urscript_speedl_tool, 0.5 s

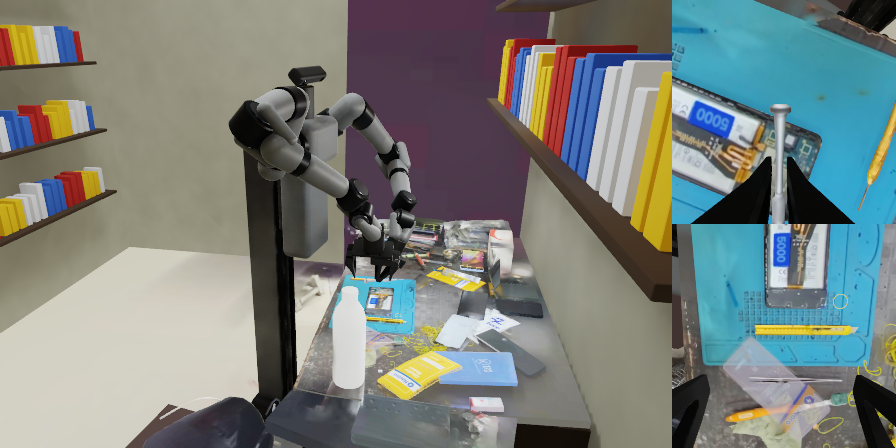R 96 576 1187, 3 96 26, 99 1 -16, 90. L 129 669 1358, -41 91 -10, -21 1 98, 10. Base. Camera 725, 0 34 94, 100 0 0

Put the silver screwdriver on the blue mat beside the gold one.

speedl(in_tool([0.000, 0.000, 0.000, 0.00, 0.00, 0.00]), a=5) # right
rq_move(0) # right
speedl(in_tool([0.054, 0.101, 0.033, -0.26, 0.00, 0.57]), a=5) # left
rq_move(255) # left
set_base([0.000, 0.000, 0.000])
